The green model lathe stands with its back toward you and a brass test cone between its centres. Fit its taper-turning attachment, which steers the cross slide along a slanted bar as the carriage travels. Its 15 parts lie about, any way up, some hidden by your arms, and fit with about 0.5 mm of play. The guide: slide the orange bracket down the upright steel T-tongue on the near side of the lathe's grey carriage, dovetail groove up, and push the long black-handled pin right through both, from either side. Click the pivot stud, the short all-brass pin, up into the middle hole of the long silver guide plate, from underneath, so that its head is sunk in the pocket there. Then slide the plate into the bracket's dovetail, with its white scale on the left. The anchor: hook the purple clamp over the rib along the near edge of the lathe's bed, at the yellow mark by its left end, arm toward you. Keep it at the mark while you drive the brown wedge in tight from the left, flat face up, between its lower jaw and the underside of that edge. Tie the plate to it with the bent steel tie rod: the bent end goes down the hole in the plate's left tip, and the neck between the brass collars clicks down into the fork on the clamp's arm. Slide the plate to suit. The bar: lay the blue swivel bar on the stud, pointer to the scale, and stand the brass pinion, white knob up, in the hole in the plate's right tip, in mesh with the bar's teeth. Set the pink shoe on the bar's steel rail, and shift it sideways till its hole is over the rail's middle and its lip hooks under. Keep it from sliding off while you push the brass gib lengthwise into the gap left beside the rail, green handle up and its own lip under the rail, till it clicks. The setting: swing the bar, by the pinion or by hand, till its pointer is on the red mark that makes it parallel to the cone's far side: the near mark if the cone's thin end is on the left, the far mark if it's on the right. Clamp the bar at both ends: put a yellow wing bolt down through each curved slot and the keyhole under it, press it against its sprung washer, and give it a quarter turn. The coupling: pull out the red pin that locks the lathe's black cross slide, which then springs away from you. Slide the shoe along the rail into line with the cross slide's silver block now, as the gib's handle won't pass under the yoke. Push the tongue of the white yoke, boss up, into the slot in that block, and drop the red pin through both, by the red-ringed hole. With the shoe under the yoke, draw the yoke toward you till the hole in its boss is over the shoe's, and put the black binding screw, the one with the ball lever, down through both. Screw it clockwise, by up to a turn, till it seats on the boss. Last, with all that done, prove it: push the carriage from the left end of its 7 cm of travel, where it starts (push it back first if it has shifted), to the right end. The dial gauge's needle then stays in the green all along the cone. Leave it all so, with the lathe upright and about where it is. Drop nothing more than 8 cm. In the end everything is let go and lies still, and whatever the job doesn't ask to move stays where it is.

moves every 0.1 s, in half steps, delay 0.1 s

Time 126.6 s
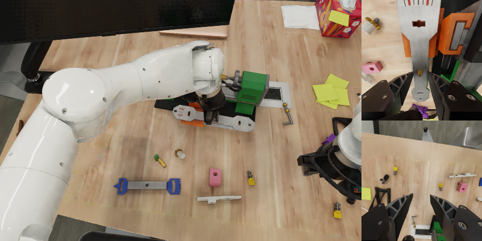C562 R584658296500600499400500504040e594539239 L531684348526596494522500598031e455596308

L486502504
L486502504
L484502504
L484502504
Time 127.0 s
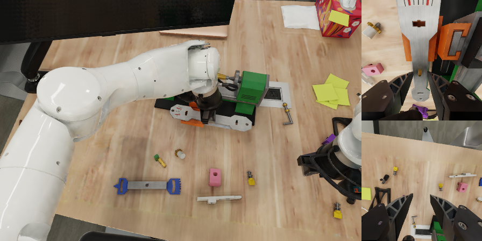C562 R584658296500600499400500504040e594539239 L529684349527596494522500597031e453596308

L484502504
L482502504
L484502504
L484502504
